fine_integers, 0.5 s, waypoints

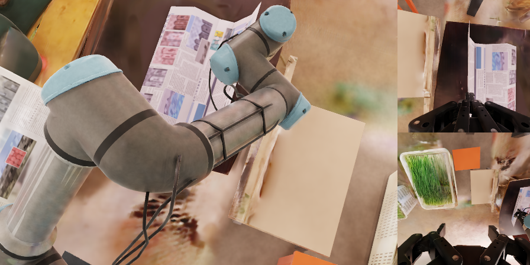R 380 -329 598, 47 4 -88, -2 100 3, 87. L 674 199 152, -5 20 -98, -18 96 20, 2. Camera 163 53 1363, 25 13 -96, 46 -89 0
37963,-32886,59798,-237,26507,459,8749,67362,19896,15208,2803,-30830,-3168,248

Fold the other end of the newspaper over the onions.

37964,-32888,59798,-236,26507,459,8760,66681,23683,16936,2829,-31211,35,0
